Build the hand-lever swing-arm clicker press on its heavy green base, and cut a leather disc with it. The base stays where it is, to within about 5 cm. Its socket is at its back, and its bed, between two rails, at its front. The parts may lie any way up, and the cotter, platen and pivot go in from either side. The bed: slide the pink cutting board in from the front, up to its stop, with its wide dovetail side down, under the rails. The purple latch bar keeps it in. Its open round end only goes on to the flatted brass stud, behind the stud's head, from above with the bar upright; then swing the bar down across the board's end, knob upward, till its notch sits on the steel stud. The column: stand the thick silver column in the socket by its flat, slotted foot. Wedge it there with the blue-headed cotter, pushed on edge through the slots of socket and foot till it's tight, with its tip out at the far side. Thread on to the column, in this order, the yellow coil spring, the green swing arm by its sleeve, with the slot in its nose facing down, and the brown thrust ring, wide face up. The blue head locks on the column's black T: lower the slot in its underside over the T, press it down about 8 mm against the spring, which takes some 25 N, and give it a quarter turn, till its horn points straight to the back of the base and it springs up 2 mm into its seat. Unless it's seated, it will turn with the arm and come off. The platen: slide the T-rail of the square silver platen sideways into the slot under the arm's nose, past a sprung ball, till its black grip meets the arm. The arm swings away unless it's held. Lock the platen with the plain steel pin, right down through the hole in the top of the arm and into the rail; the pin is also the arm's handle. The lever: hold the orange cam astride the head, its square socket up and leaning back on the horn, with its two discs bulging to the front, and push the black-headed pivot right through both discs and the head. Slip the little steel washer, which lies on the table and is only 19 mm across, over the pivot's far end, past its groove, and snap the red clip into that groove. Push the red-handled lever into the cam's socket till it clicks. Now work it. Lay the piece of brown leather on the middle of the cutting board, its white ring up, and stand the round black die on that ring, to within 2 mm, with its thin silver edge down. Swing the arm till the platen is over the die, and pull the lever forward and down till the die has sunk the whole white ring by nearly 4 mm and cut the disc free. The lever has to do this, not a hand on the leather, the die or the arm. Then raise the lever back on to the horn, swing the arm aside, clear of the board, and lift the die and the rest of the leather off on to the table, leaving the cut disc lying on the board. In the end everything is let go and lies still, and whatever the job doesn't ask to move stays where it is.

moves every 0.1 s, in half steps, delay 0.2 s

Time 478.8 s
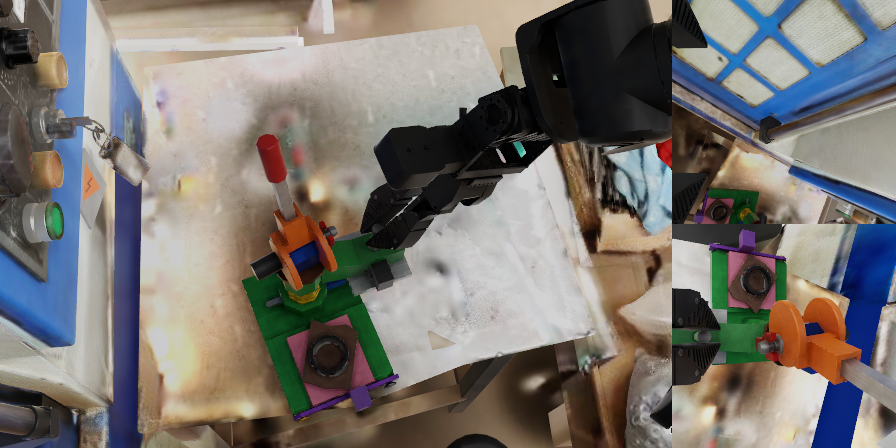C568 R512720334452587485464497593012e611610328 L448629233468584544581500559108e483596131

R501502494
R501502494
R501502494
R501502494
R501502494
R501502494
R501502494
R501500494
hold
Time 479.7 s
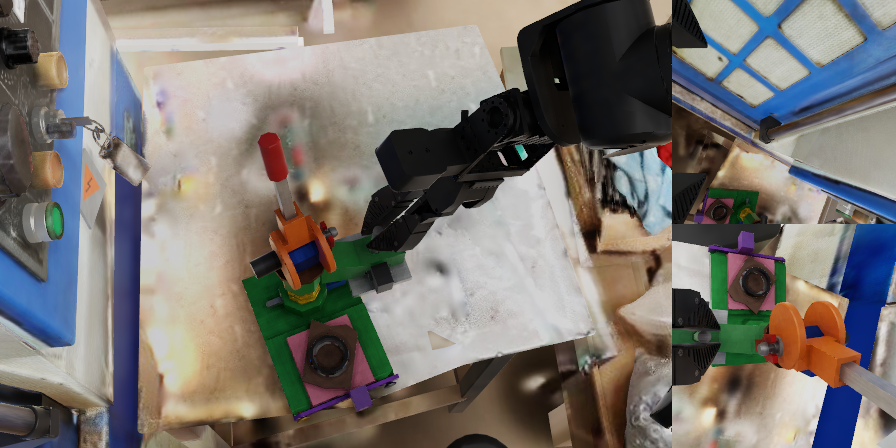C568 R512720333452586485465497594012e611610328 L448629233468584544581500559108e483596131

hold
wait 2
R490500520500504500490
R482500540500508500490
R472496549503510499490
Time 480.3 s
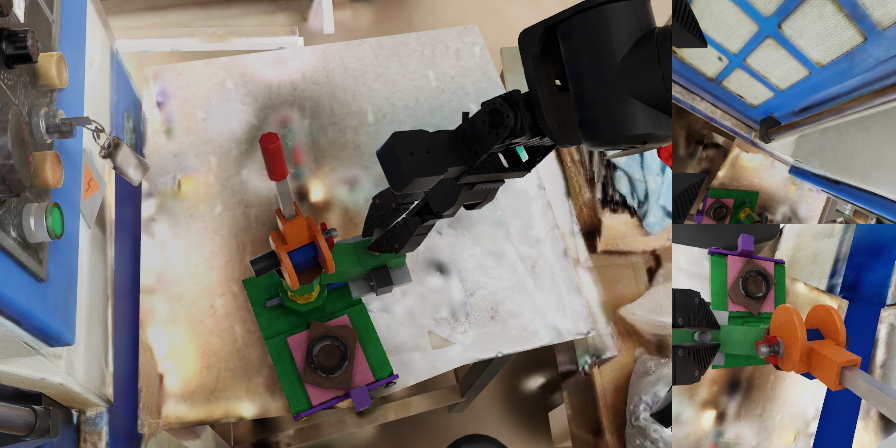C568 R513721333452586484466499594012e611611328 L448629233468584544581500559108e483596131

R471494543504508500490
R474496533503504502490
R479496527502504501490
R479496522
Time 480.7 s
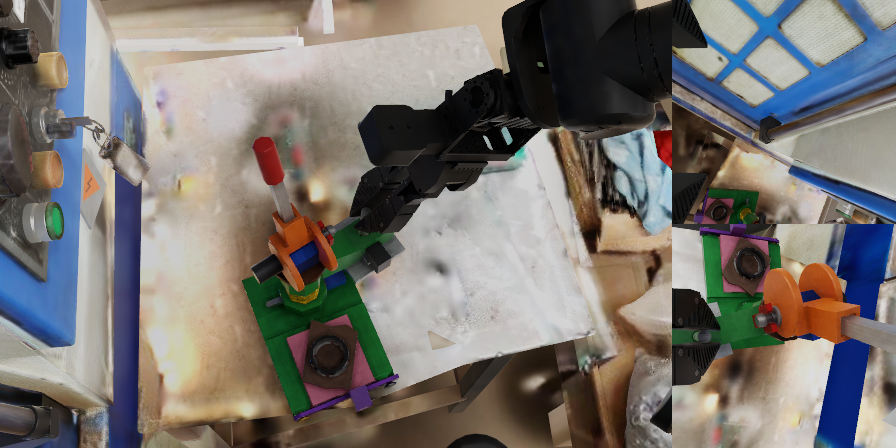C568 R508721341452587487471498596012e607611330 L448629233468584544581500559108e483596131

R485496517502502501490
R495496504
R501496498
R505498496502498501490
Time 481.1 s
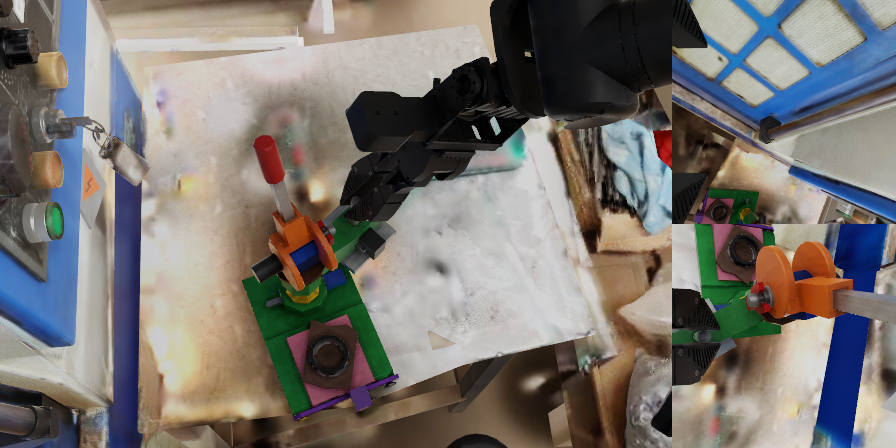C568 R506721343451587488473498596012e605612331 L448629233468584544581500559108e483596131

R507500493
R508500491
R507500493500498500490
R505500496
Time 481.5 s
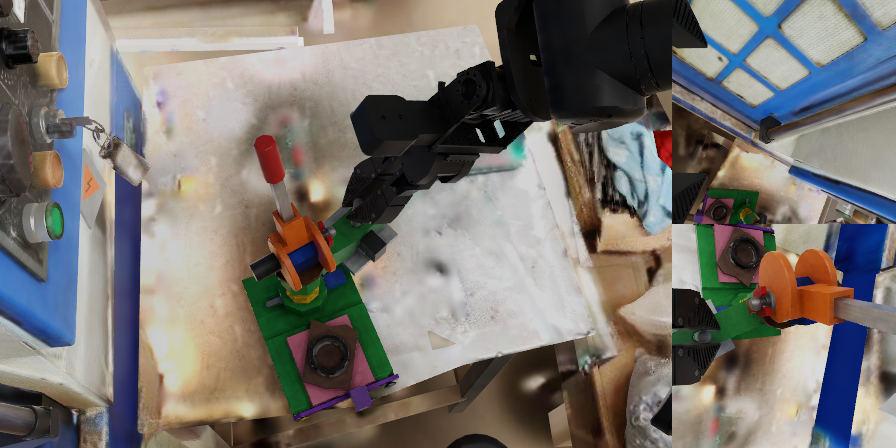C568 R507720342451586488472498596012e607612331 L448629233468584544581500559108e483596131

hold
hold
hold
R502502501501498498526
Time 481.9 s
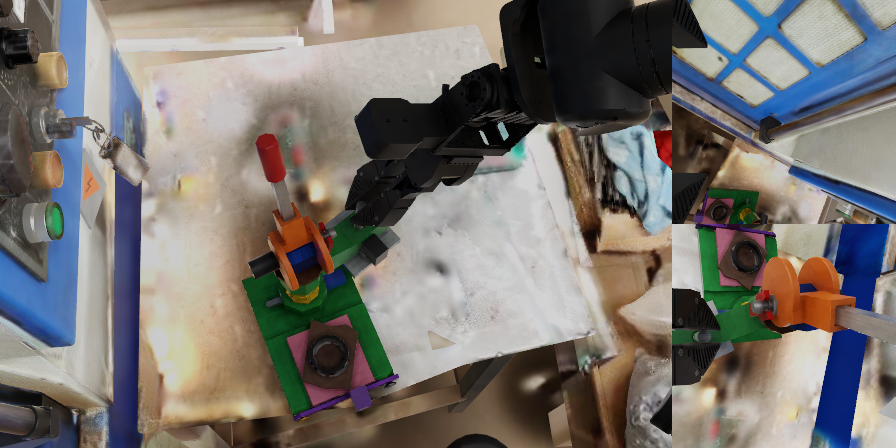C568 R508720341451586487471498596012e608612330 L448629233468584544581500559108e483596131

R502504501501498498526
R503502502503500499521
R501498506502500501509
R534478514
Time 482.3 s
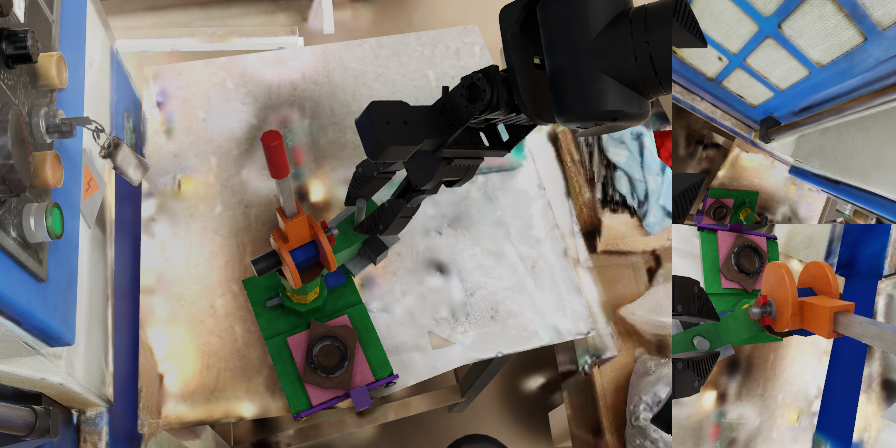C568 R508720340451586487470498595034e609611329 L448629233468584544581500559108e483596131

R564460521
R554472496502510501512
R538496465502518504512
R534510446499516502509
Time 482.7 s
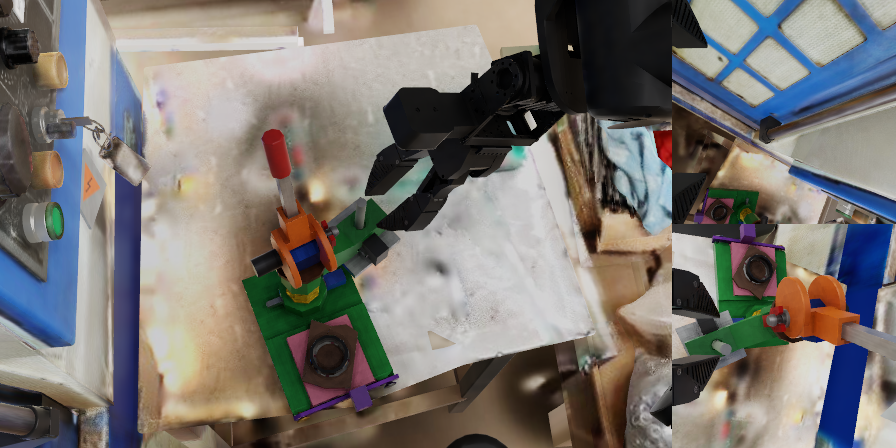C568 R516715341450586488472498596039e615609325 L448629233468584544581500559108e483596131

R523518444499516502506
R511526441501518503500e521514492
R509530433498518503500e518522502
R507520455496510502500
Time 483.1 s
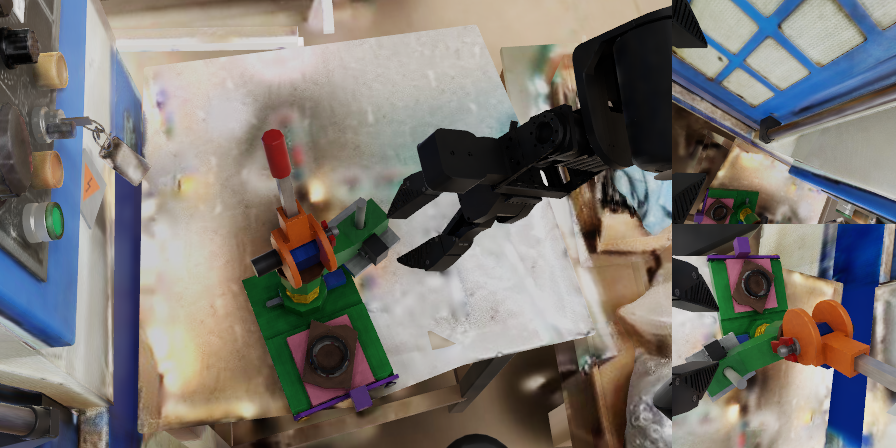C568 R520719329447584494485497599049e620608320 L448629233468584544581500559108e483596131

R492524464497508501500
R476534464500512500500
R467538447499510502500
R459536453498508503507
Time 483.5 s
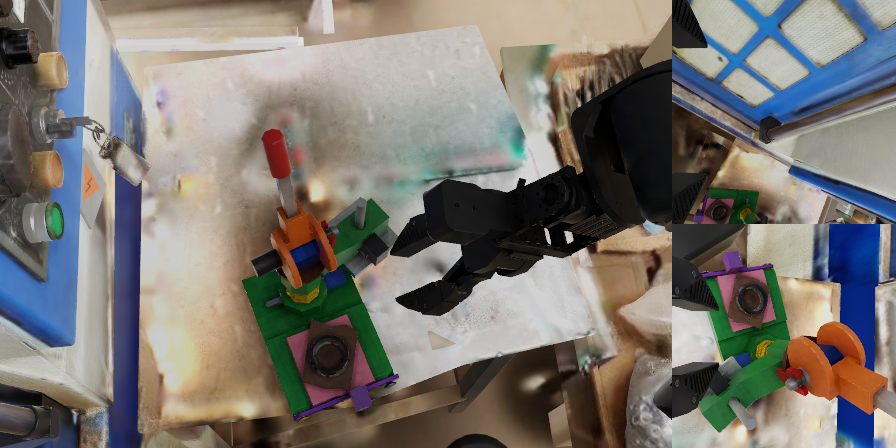C568 R519724320445584498494499600050e622618324 L448629233468584544581500559108e483596131

R456538458498506503507
R455532467498506503505
R467518482498506503500
R463508491499506506511
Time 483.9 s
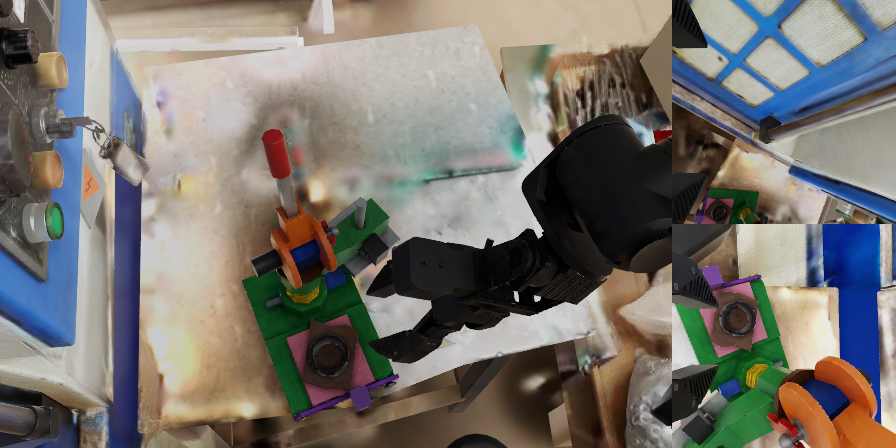C568 R512733310445584500498499600056e621644329 L448629233468584544581500559108e483596131

R472512496502506501510
R476516490499506502508
R479514492
R489516495
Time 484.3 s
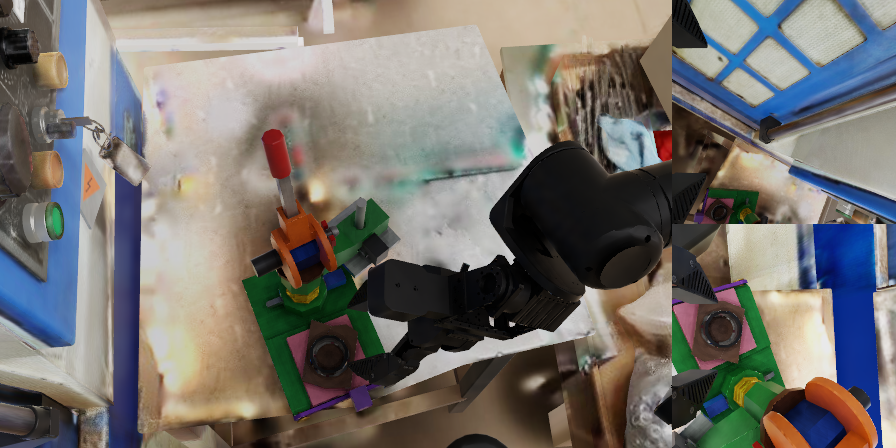C568 R505734307442582501502501600065e620669326 L448629233468584544581500559108e483596131

R492514497
R493512500501504498500
R494512501
R494512499
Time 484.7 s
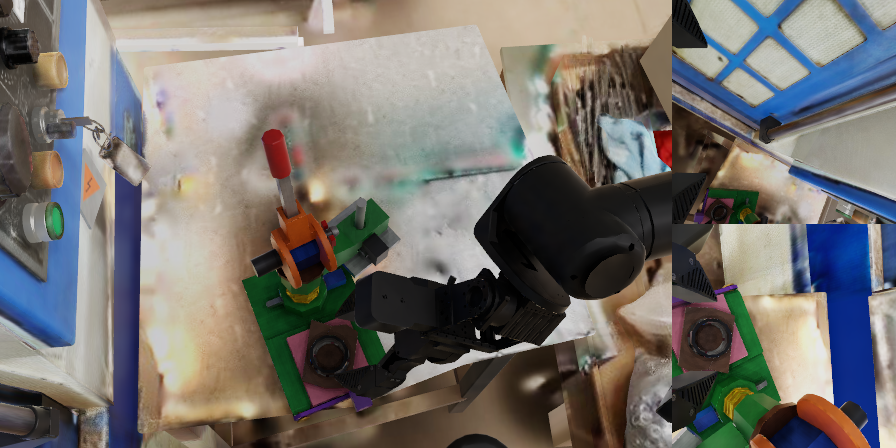C568 R503736306442582502503500600066e617676325 L448629233468584544581500559108e483596131

R496512500
R498510503
R501508506
R503506507
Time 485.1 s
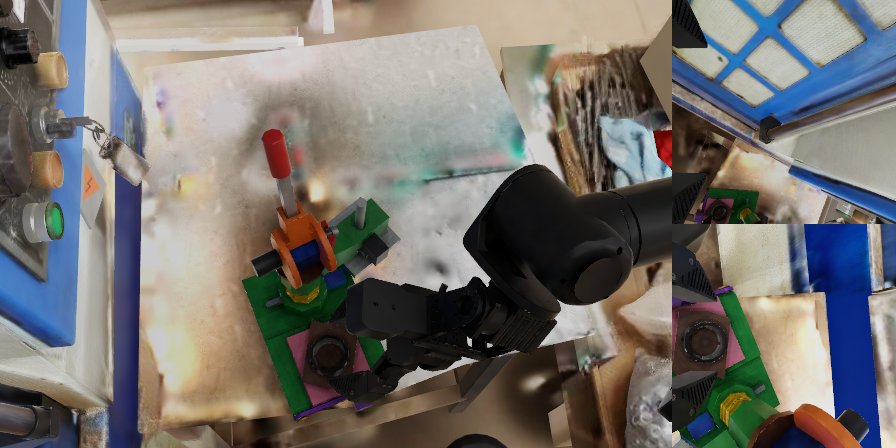C568 R501738304442582501504501600066e615679324 L448629233468584544581500559108e483596131

R503506507
R505506508
R506506506
R506506506
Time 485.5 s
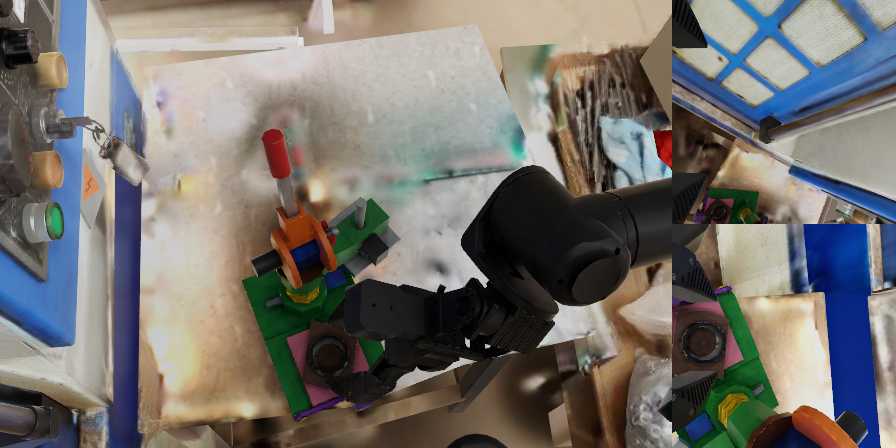C568 R501738304442582501504501600066e615679324 L448629233468584544581500559108e483596131

R506506506
R506506506
R504506505
R501504506
R502502504
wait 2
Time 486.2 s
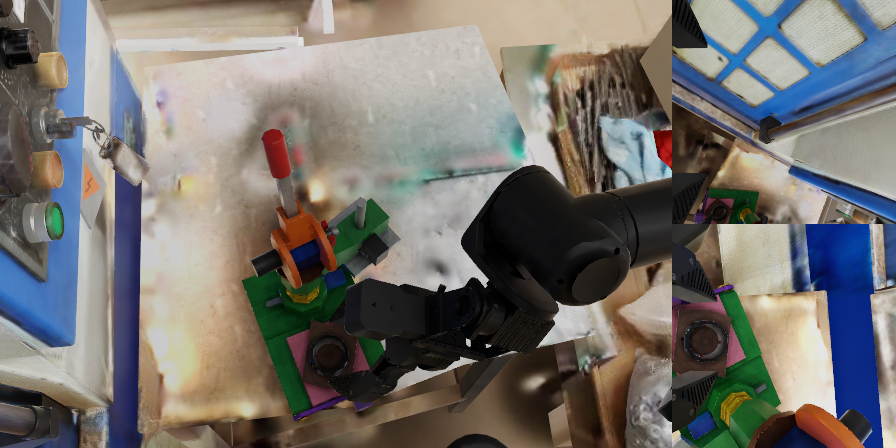C568 R501738305443582502504501600066e615680324 L448629233468584544581500559108e483596131

hold
R495516504502502501493
R490526505502502501493
R489530498498500499494
R491524499
R493518500
R496512500
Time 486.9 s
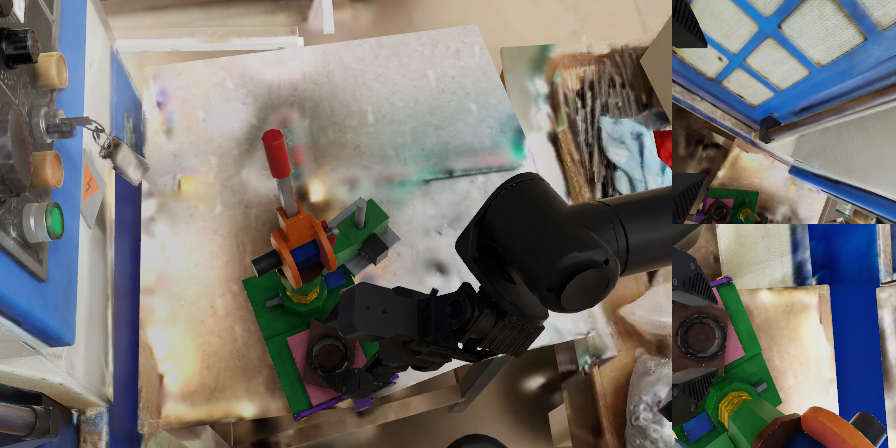C568 R499743306442582503505499600060e614682322 L448629233468584544581500559108e483596131

R494510501
R493512500
R493514500
R496510500
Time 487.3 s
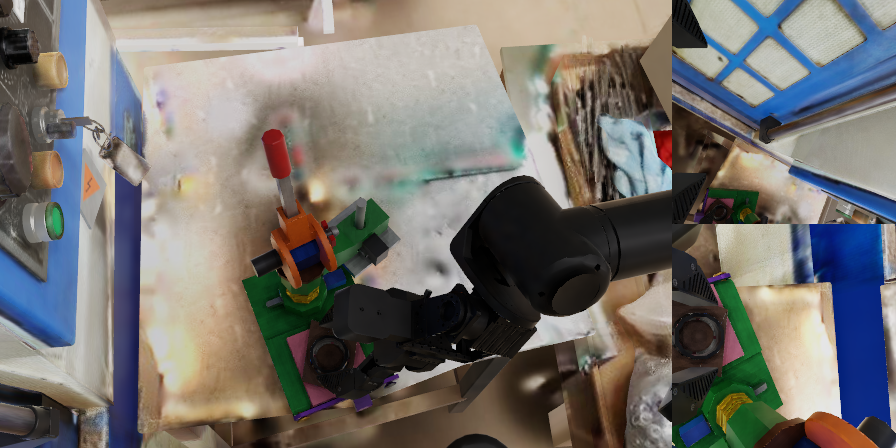C568 R498745306442582503505499600059e613684322 L448629233468584544581500559108e483596131

R497508501
R497508501
R498504499
hold
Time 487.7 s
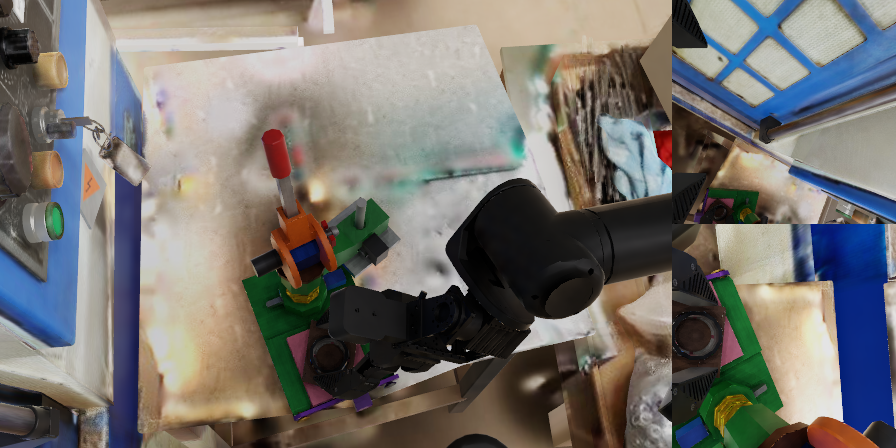C568 R497747306442582503505500600059e612685321 L448629233468584544581500559108e483596131

hold
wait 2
R500502500500502500460
R500502500500502500460
R499502497498500499460
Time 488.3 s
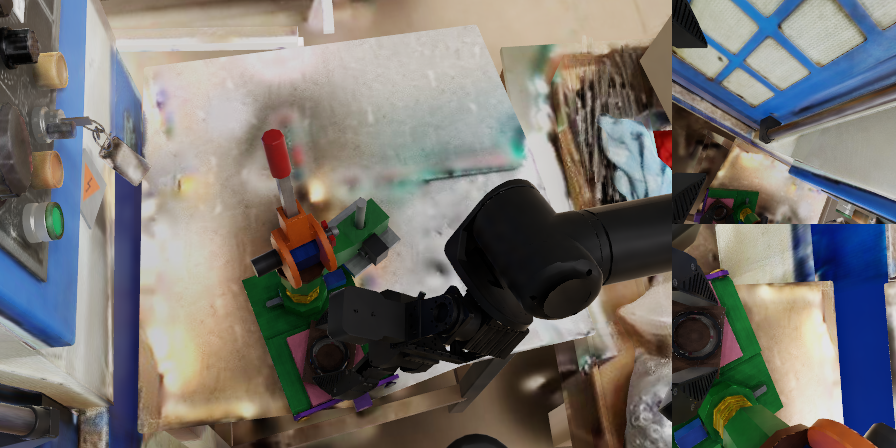C568 R497747307442582504505499600050e612685321 L448629233468584544581500559108e483596131

R501502498498500499460
R501502498500500500460
R501502498500500500460
hold
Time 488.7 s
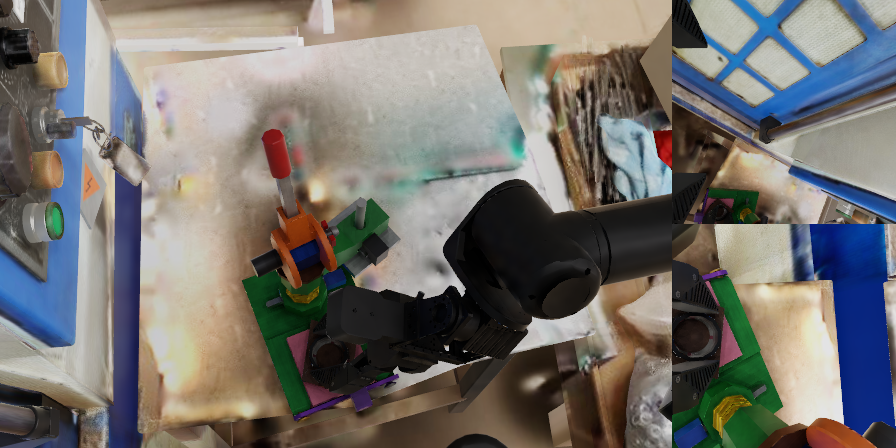C568 R497747306442582503505500600046e612686321 L448629233468584544581500559108e483596131

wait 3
R503492499
R503482499
R514468508
R521454523
R515468521
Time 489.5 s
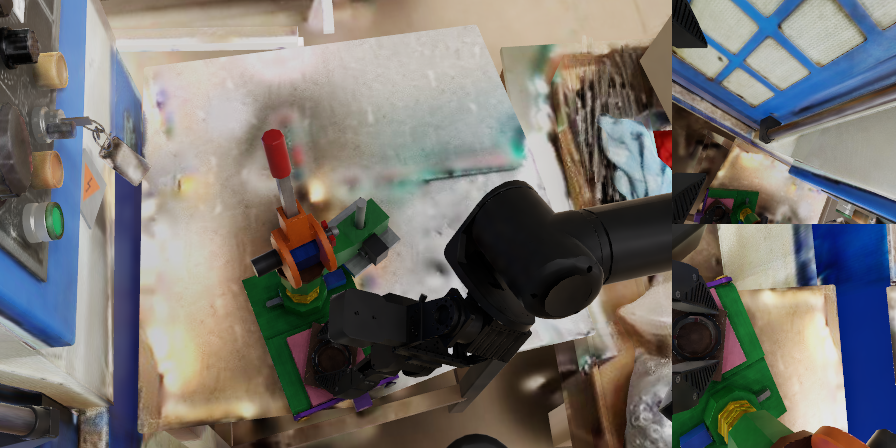C568 R499745305443582502505501600046e613684322 L448629233468584544581500559108e483596131

R503486511
R497492505
R495492504
R495492504
